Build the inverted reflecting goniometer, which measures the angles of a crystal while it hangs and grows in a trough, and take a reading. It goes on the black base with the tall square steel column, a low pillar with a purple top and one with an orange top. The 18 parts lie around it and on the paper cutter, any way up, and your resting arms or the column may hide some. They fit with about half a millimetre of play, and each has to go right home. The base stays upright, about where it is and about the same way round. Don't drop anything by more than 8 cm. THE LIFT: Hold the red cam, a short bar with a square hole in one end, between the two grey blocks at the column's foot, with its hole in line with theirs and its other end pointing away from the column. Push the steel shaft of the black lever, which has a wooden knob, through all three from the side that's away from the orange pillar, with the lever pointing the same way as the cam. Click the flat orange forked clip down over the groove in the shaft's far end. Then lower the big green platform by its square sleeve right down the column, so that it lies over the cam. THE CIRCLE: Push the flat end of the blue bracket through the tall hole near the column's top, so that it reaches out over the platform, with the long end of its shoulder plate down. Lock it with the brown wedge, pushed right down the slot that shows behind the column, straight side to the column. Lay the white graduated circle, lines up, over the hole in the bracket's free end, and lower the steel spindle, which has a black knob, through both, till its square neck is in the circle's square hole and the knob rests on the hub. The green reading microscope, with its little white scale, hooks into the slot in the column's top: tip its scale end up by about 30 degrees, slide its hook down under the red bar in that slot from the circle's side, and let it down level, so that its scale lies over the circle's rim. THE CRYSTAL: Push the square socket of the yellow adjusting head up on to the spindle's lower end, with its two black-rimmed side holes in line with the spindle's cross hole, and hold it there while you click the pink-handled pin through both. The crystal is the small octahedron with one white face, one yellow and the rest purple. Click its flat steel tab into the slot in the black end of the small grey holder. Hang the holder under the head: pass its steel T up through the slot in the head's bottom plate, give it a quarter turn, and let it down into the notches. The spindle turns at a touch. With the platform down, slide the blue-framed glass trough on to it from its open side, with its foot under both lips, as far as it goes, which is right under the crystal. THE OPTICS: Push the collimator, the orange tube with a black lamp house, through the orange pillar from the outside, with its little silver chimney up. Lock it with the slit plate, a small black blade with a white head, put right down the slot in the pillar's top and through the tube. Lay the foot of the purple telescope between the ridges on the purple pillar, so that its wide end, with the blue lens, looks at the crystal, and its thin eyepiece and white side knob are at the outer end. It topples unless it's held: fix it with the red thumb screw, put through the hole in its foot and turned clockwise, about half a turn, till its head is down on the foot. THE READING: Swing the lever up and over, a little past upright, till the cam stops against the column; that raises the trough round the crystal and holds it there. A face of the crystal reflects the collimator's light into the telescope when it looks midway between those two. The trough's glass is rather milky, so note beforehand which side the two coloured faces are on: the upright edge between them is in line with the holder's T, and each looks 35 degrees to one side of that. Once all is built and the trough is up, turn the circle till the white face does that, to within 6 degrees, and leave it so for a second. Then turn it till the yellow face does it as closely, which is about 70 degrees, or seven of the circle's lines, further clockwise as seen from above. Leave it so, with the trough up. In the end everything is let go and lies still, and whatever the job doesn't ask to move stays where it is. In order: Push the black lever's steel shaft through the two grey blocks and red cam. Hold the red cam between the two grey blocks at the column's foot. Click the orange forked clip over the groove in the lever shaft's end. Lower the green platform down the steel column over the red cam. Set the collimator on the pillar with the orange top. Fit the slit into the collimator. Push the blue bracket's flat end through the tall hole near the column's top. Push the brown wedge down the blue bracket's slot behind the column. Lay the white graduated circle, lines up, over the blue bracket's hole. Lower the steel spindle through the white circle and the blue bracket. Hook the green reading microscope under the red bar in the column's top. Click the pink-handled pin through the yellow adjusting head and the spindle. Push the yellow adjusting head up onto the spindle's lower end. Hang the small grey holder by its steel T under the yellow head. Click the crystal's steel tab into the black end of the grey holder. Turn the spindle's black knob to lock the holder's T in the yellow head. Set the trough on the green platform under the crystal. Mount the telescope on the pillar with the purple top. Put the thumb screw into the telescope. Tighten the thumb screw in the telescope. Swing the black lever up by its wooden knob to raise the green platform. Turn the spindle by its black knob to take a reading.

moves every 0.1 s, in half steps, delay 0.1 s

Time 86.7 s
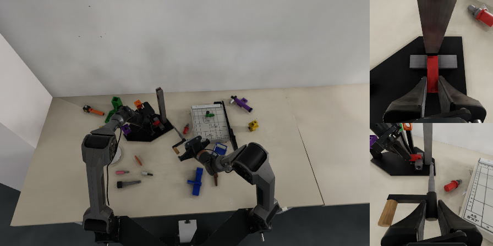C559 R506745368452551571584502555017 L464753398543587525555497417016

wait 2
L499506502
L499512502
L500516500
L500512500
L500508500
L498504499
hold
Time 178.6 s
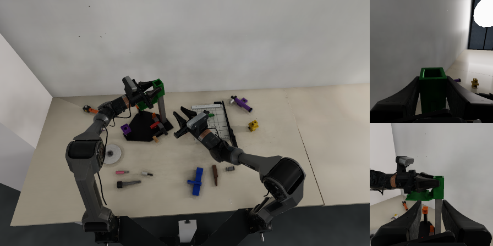C559 R497685374433496574574505567029 L477684407585500553553505416036

L500536504488496509508
L501538505481494512500
L501540505478494513500
L501540503483496513500
L502506501493498503500
L502478501
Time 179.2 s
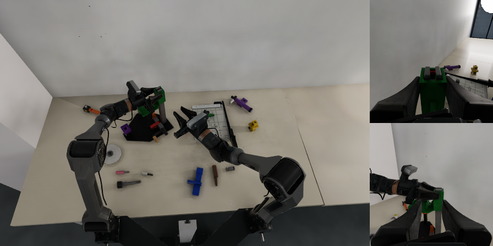C559 R497685374433496574574505567029 L477699407582517554555500416036

L502464501503498495500
L502460501506500494500
L502462501506500494500
L502464501505500496500
L502464501505500496500
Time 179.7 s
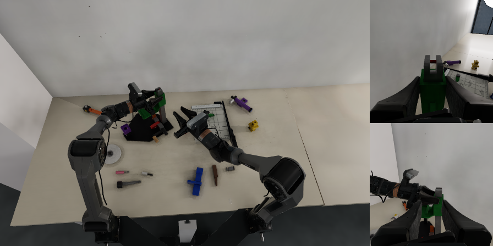C559 R497685374433496574574505567029 L476701407582519554555499416036

L502464501506498494500
L502458501505498491500
L502454501505498491500
L502452501505500491500
L502450501506500490500
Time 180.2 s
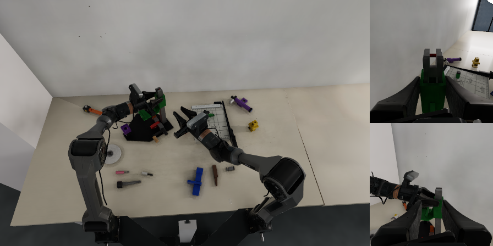C559 R497685374433496574574505567029 L476703407582521554555500416036

L502450501506500490500
L502450501506500490500
L502448501506500490500
L502444501508500491500
L502444501508500491500
L502444501508500491500
L502444501508500491500
L502444501508500491500
L502446501508500491500
L503448499507500492500
L503454499507500492500
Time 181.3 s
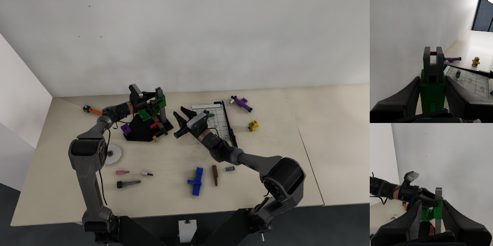C559 R497685374433496574574505567029 L476703407582521554555499416036

L502458501505500491500
L502460501507500492500
L502460501507500492500
L503460499507500492500
L502460501506500494500
L502460501506500494500
L502460501507500492500
L502460501507500492500
L502460501507500492500
L503460499507500492500
L502460501507500492500
L502472501506500494506
L502484501506500494500
L502494501506500494500
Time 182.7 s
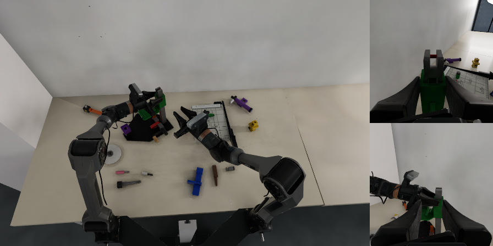C559 R497685374433496574574505567029 L476703407582521554555499416036

L501504503505500496500
L501512503
L502522504
L502532504500498500500
L502538504
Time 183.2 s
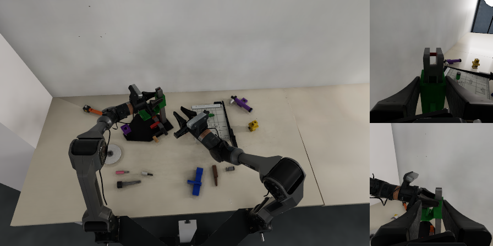C559 R497685374433496574574505567029 L476706407582519554555500416036

L501536503
L501536503
L501536503498500499500
L501536503
L501534503499500502500
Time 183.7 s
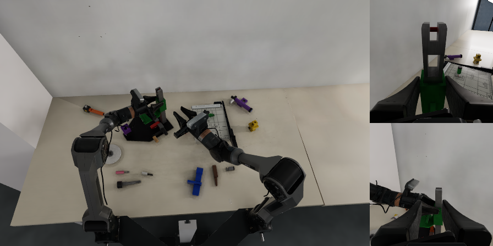C559 R497685374433496574574505567029 L476713407582521553555499416036

L501534503
L501538503
L501542503
L501542503497498501500
L501540503
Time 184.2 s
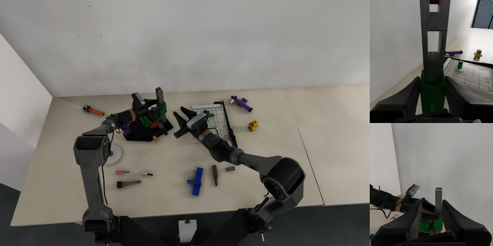C559 R497685374433496574574505567029 L476719407582522553554500416036

L501538503
L501536503
L501532503497498501500
L501522503
L501520503
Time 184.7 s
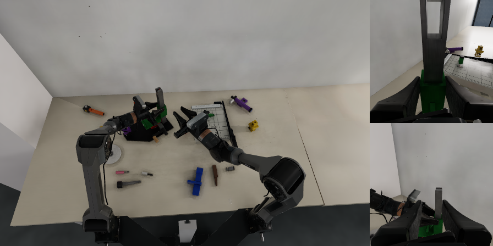C559 R497685374433496574574505567029 L476724407582522553554500416036

L501524503
L501528503
L501530503
L501522503
L501514503
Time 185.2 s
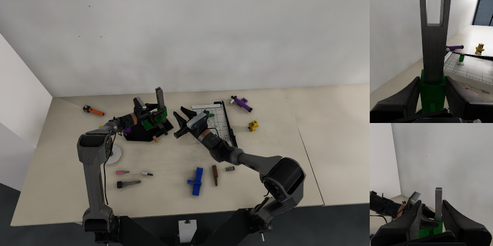C559 R497685374433496574574505567029 L476727407582523553554500416036

L501510503
L501510503
L501508503
L501508503
L501506503
L501506503
L501506503
L501506503
L501504503
L501504503
L501504503
L501504503
L501504503
L501504503
L501504503
L501512503499498502500
L501518503
L501526503
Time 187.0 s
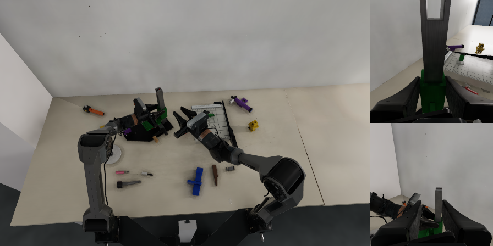C559 R497685374433496574574505567029 L476728407582522553554500416036

L501530503496498502500
L501532503
L501528503
L501530503
L501530503496500502500
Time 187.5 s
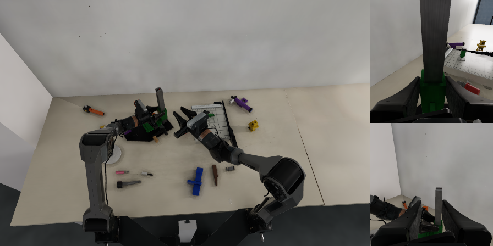C559 R497685374433496574574505567029 L476733407582523553555499416036

L501522503
L501520503
L501524503
L501526503
L501530503495498504500
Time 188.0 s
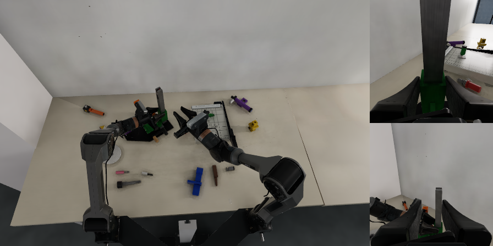C559 R497685374433496574574505567029 L476735407582523553554499416036

L501530503495498504500
L501526503
L501524503
L501524503
L501522503
L501522503
L501524503
L501524503495498504500
L501522503
L501522503
L501522503
L501524503495498504500
L501522503
L501522503
L501524503
R483522513496500495500 L501524503495498504514
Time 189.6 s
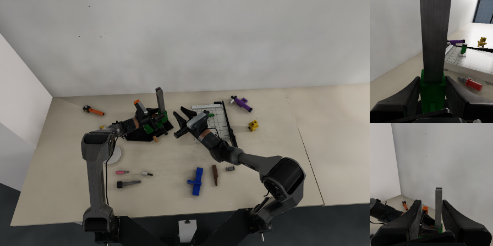C559 R497685374433496574574505567029 L476736408582523553554499416036

R466544526491498492500 L501524503495498504514
R460552532489498491500 L499522502495500504508
R456564534488498488500 L483510485
R453568535487498487500 L467502473
R456562530488498488500 L461498467
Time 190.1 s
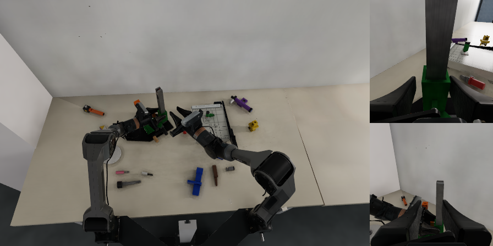C559 R492693379433503574574505567029 L476739408581525553556498417049

R456566527487498490500 L453484481505496503500
R455570529487498487500 L449472495511492502500
R458566526487498490500 L455470501511492502500
R459570524488498488500 L451464512512490500500
R460576523488498488500 L445462518513486501500
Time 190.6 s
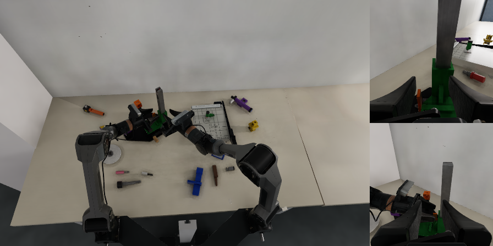C559 R483707385432515572573504568029 L466736407577524559560501420049

R464570520487498490500 L450464517513486501500
R477546512491498492500 L443460521515482502495
R487524506495500497500 L436458524515480502495
R492508502 L434460523514480504500
R492506502 L430460527514476504500
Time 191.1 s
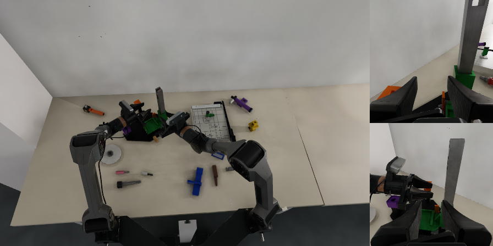C559 R480715387433521571573504568029 L455729413569518570570508429044

R493506503 L426460533514472504500
R493506503 L424462536513470506500
R493506503 L421462538511468505495
R496506502 L418462542511466505495
R496506502 L425464539511470502495
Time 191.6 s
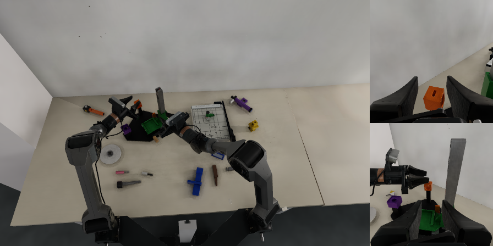C559 R480715387433521571573504568029 L441723421552513584583514446040

R495506501 L423464538509468501493
R495506501 L419466537509466501494
R496506502 L425472531506468501500
R496506502 L421474529504468500500
R496506502 L415476528503466499500
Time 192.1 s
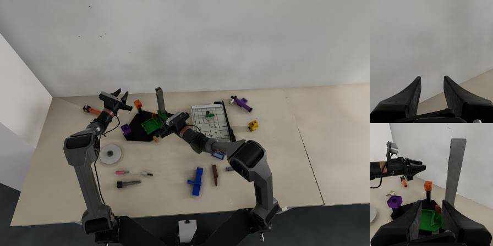C559 R480715387433521571573504568029 L427717429532508594593515467033

R496506502 L422478525503468499500
R496506502 L418480520501468498500
R496504502 L412482517500466496500
R496502502 L421488515500470496500
L417496510497468493500
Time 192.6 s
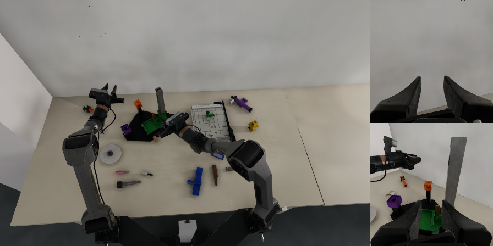C559 R479715387433521571573505568029 L412713434512506599598513487033

L411506507494466494500
L421510503494470494500
L422526497490472494500
L423542493488472493500
L425550492485474493500
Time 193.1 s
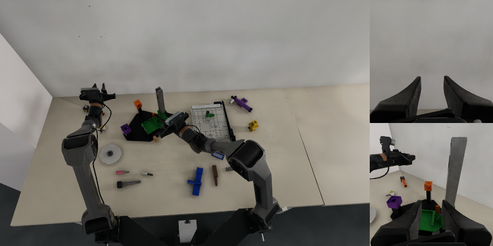C559 R479715387433521571573505568029 L396715436489510599599506511033

L431560486484476495500
L437566480483478494500
L441570478483480494500
L457552483486486496500
L461558479485486498500
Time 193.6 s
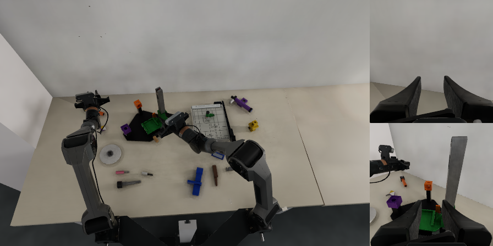C559 R479716387433522571573505568029 L385727433475520595597502525033

L459564475483486497500
L457570471482486496500
L463562475483488497500
L469556474485490498500
L475548476487492499500
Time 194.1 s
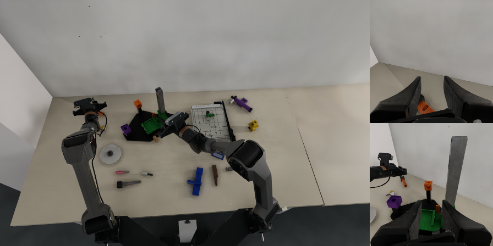C559 R479716387433522571573505568029 L378739429467530589594501535033

L477544477488492500500
L479540478488494500500
L482536480489496498500
L484530483491496499500
L486526484493498500500
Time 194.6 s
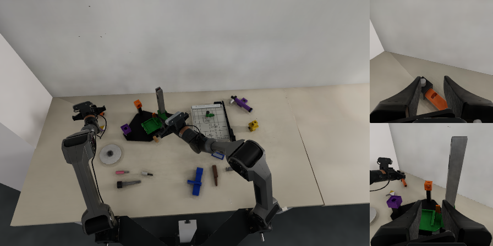C559 R479716387433522571573505568029 L375745426463535586592501539033

L488524486493498500500
L488524486493498500500
L488524486491498499500
L489520487492498502500
L493516489493500503500
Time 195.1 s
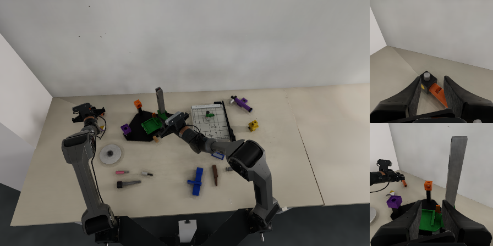C559 R479716387433522571573505568029 L373747425462538584591501541033

L494512491
L495510492
L495508492
L495506492
L495506492
L496506495
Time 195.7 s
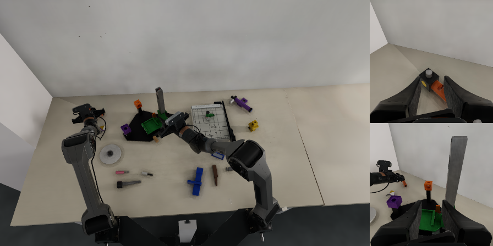C559 R479716387433522571573505568029 L373749424461539583591501542033

L498504496
L498504496
L498504496
L498502496
L499504497
L498504496
L499504497
L499504497
L498502496
L499502497
L499504497
L498504496
L499504497
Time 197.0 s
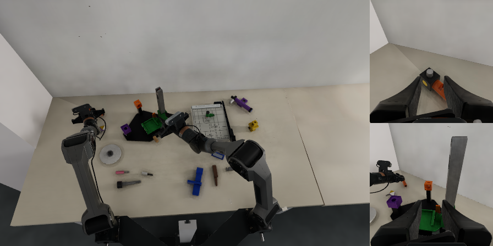C559 R479716387433522571573505568029 L372749424461539583591501542033

L498504496
L498504496
L498504496
L499502497
L499502497
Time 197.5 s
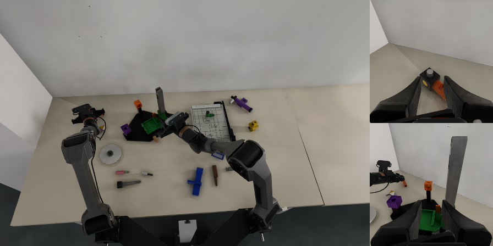C559 R479716387433522571573505568029 L372749424461539583591501542033

hold
hold
hold
hold
hold
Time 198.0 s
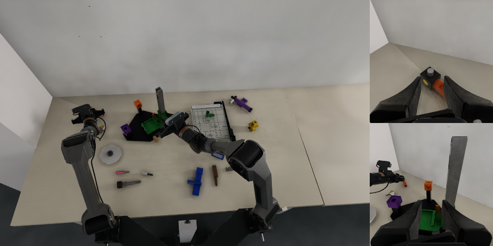C559 R479716387433522571573505568029 L372749423461539583591502541033

hold
hold
hold
hold
hold
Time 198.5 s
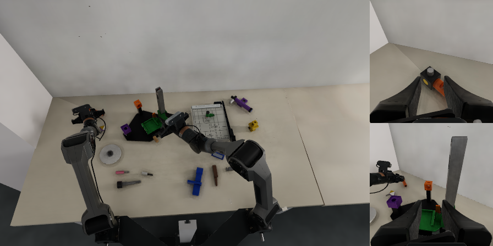C559 R479716387433522571573505568029 L372749423461539583591503541033

hold
hold
hold
hold
hold
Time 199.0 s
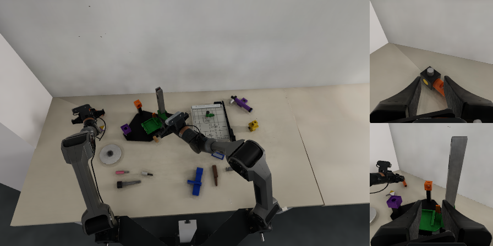C559 R479716387433522571573505568029 L372749423461539583591503541033

hold
hold
L492498514503500499500
L485496524504502500500
L482496529
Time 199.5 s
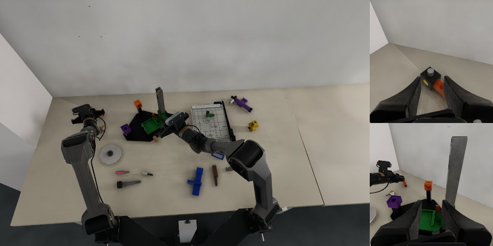C559 R479716387433522571573505568029 L371749425461538584591503541033

L483500527504502500500
L487502525
L489504522
L492504516
L493506515
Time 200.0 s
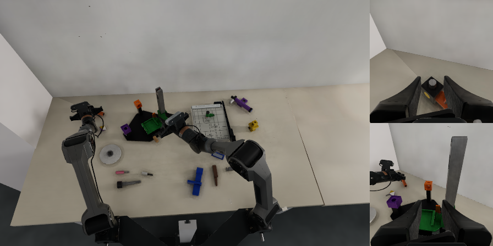C559 R479716387433522571573505568029 L369749429462537585592503540033

L492506516
L494508517
L494506513
L498504508
L498502503
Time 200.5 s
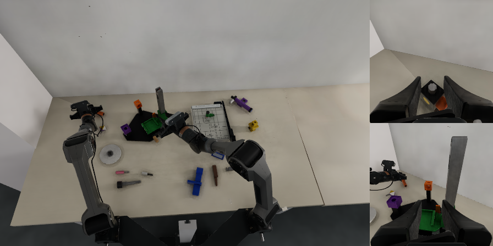C559 R479716387433522571573505568029 L368750431462537585592503540033

hold
hold
hold
hold
hold
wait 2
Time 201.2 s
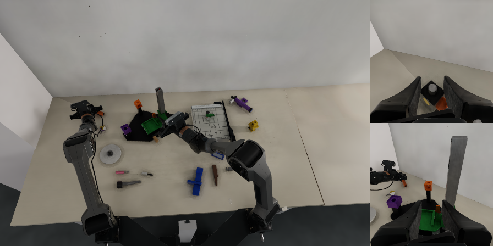C559 R479716387433522571573505568029 L367750431462537585592503540033

hold
L500502500502498501500
L501504498500496500500
hold
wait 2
L502498501
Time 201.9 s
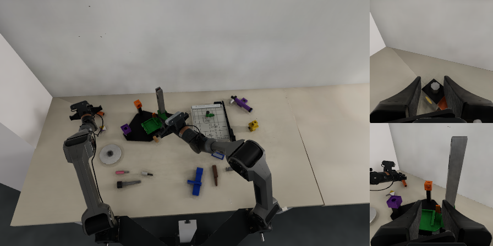C559 R479716387433522571573505568029 L366751431461538584591502542033

L503498502
L503498502
L503498502
L503496502
L503498502
L503498502
L503498502
L503498502
L503498502
L503498502
L505498503
L503498502
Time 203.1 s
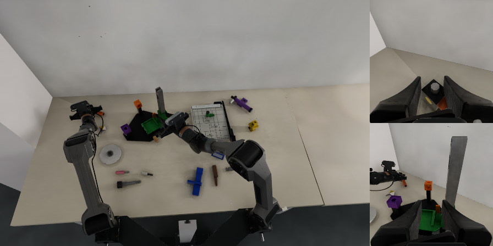C559 R479716387433522571573505568029 L367751431460537584591503542033

L503498502
hold
hold
L500498500
L498498499
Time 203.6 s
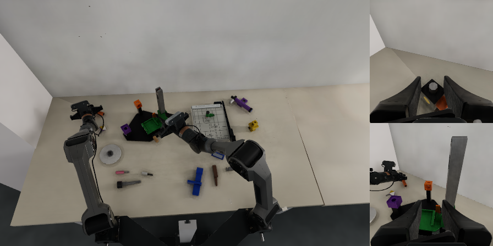C559 R479716387433522571573505568029 L367751431460537584591503542033

hold
L497500498
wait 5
L498500499500500500467
L498500499500500500467
L500500500500500500482
L500500500500500500489
L500500500500500500489
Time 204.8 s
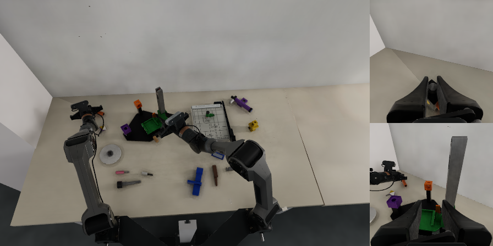C559 R479716387433522571573505568029 L367751431461537584591503541011

L498500499500500500489
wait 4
L500488500
L501478498
L501454498
L501430498
L500436500
L497456501
L498480499
